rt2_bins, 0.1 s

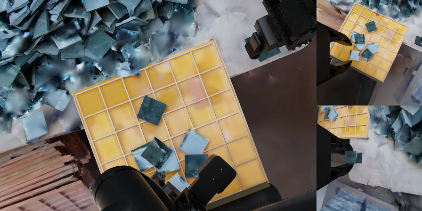R 353 -269 40, 1 1 -100, 6 -100 -1, 46. L 153 19 30, 23 -9 -97, -88 -44 -17, 58. Camera 165 43 1002, 16 -6 -99, -37 -93 0

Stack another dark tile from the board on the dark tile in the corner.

0 132 128 124 130 127 130 145 128 126 121 131 130 126 96
